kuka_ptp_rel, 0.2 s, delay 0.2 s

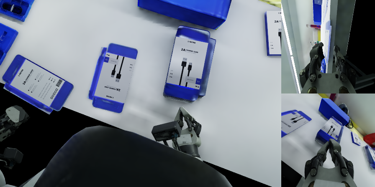R joints -118 -63 63 -123 -114 9 12, 314 -80 124, 88 39 -29, 48 -75 45, 0. L joints 129 -49 -79 -66 118 57 51, 135 384 17, 85 -49 -19, -24 -5 -97, 31. Camera 185 0 1037, 14 5 -99, 35 -94 0

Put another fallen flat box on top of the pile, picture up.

L: PTP_REL {A1 -3.36, A2 -6.54, A3 -7.29, A4 2.03, A5 5.18, A6 0.22, A7 3.34}
L: GRIP(32.0)
